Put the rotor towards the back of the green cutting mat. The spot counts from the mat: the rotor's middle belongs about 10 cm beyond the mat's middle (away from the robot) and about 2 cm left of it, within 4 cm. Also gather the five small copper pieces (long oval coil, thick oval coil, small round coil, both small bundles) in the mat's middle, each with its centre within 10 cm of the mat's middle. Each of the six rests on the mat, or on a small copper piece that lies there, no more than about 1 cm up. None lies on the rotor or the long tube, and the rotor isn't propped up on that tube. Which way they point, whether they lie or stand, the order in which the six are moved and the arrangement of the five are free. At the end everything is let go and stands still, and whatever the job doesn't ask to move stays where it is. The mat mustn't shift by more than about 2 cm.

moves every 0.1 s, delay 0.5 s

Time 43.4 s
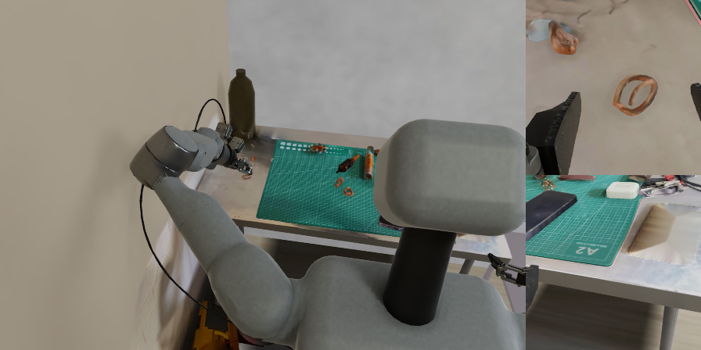C537 R656699428491530595600505508101e636703273 L490721541532577556587500451059e454622418

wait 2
L504509503
L507518507
L507522506
L504519506
L502513504500499500490
L501509501500500500490
L500505500500500500460
L500502500500500500460
L499503499499500501460
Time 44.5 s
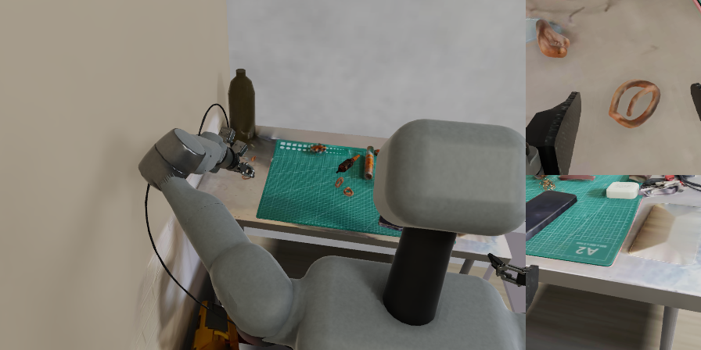C537 R656699428491530595600505508101e636703273 L492726544532576556587500451059e457625421

L499503499499500501475
L499503498499500500476
L499503498500500500476
L502491498
L505480497
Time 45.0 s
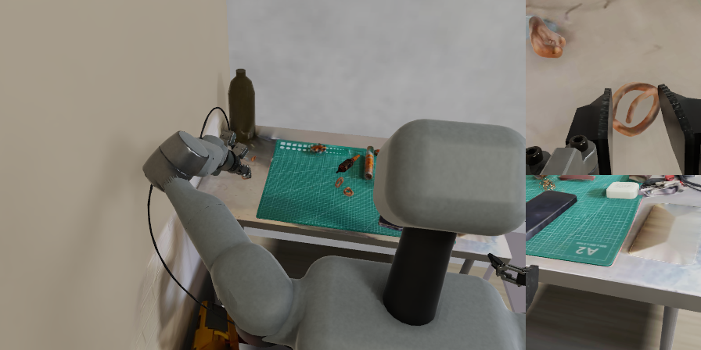C537 R656699428491530595600505508101e636703273 L493729545532576557587500451025e458627422

L509467500
L511462501
L507475501
L503490501
hold
